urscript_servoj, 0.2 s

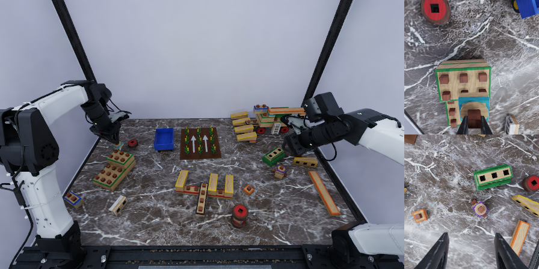R joints 24 67 63 -51 4 -2, 288 -298 209, 56 16 -82, 36 -93 6, 43. L joints -4 110 103 -78 6 19, 379 366 155, 8 -11 -99, -36 -93 8, 12. Camera -179 3 660, 76 1 -65, 0 -100 -1
servoj([0.4122, 1.1625, 1.0918, -0.8876, 0.0611, -0.0413]) # right
rq_move(140) # right
servoj([-0.0711, 1.9238, 1.7932, -1.3603, 0.1012, 0.3337]) # left
rq_move(222) # left

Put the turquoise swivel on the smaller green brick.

servoj([0.3326, 1.1242, 1.1251, -1.1479, 0.0120, -0.0048]) # right
rq_move(137) # right
servoj([-0.0273, 1.9751, 1.7934, -1.3833, -0.0111, 0.3799]) # left
rq_move(255) # left
